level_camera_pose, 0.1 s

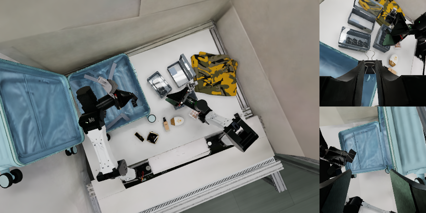R 53 882 122, -87 2 49, -6 99 -14, 73. L -150 747 116, 77 34 54, 64 -37 -68, 19. Camera 1061, 0 100 8, 100 0 0
R513721280413502549494599486073 L462687279577534554564463432019

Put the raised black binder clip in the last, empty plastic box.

R512708277412483545477597492073 L475693277585529543547421460004
